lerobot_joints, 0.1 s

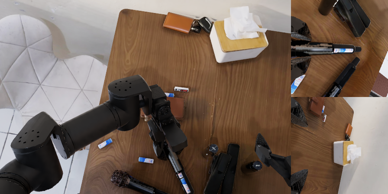R joints 18 -8 -29 -152 18 71 60, 375 -355 242, 78 18 -60, 23 -97 1, 92. L joints -52 3 -77 -50 -12 -17 -78, 317 -104 22, -47 -26 -85, -49 87 0, 38. Camera 177 -31 1041, 31 3 -95, 8 -100 0
{"right_j1.pos": 18.4, "right_j2.pos": -7.9, "right_j3.pos": -28.9, "right_j4.pos": -152.2, "right_j5.pos": 18.4, "right_j6.pos": 71.1, "right_j7.pos": 59.6, "right_grip.pos": 100, "left_j1.pos": -52.1, "left_j2.pos": 2.7, "left_j3.pos": -77.5, "left_j4.pos": -50.0, "left_j5.pos": -11.9, "left_j6.pos": -17.2, "left_j7.pos": -78.4, "left_grip.pos": 41}

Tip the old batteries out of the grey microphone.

{"right_j1.pos": 18.4, "right_j2.pos": -7.9, "right_j3.pos": -28.9, "right_j4.pos": -152.2, "right_j5.pos": 18.4, "right_j6.pos": 71.1, "right_j7.pos": 59.6, "right_grip.pos": 100, "left_j1.pos": -52.2, "left_j2.pos": 2.6, "left_j3.pos": -77.5, "left_j4.pos": -49.7, "left_j5.pos": -11.9, "left_j6.pos": -17.5, "left_j7.pos": -78.4, "left_grip.pos": 0}
